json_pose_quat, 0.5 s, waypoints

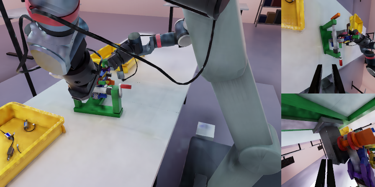R 439 -33 121, 46 81 -35, -74 58 36, 0. L 279 248 216, 26 -55 -79, 1 -82 58, 21. Camera -87 676 538, 33 -77 -54, -92 -39 -1
{"right": {"position": [0.439, -0.033, 0.121], "rotation": [0.427, -0.267, 0.778, 0.375], "gripper": 0.000}, "left": {"position": [0.279, 0.248, 0.216], "rotation": [0.299, 0.945, 0.046, 0.124], "gripper": 0.021}}

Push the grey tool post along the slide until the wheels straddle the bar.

{"right": {"position": [0.437, -0.025, 0.122], "rotation": [0.431, -0.267, 0.777, 0.373]}, "left": {"rotation": [0.299, 0.945, 0.048, 0.123]}}
